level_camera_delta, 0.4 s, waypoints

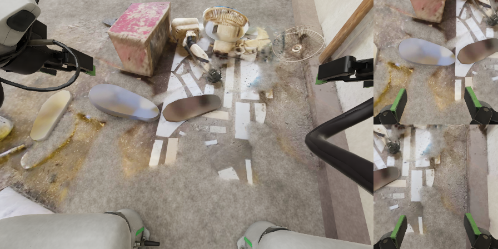R 313 316 253, 4 88 47, 99 1 -10, 90. L -273 314 300, 5 88 47, 100 -2 -7, 91. Camera 700, -4 90 44, 100 4 0

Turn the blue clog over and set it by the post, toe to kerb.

L515525511496519514500
